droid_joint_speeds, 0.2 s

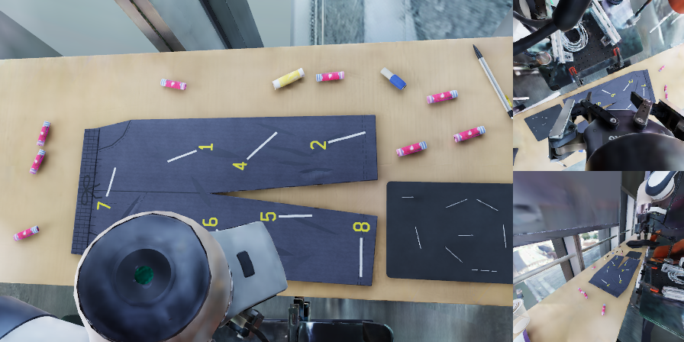R joints 0 -17 -8 -143 9 118 8, 397 -21 275, -12 20 -97, 36 92 14, 85. Camera 454 -191 850, 17 18 -97, 5 -98 -17

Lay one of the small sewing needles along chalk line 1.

[-0.03, 0.92, -0.35, 0.58, 0.41, 0.32, 0.43, 0.00]
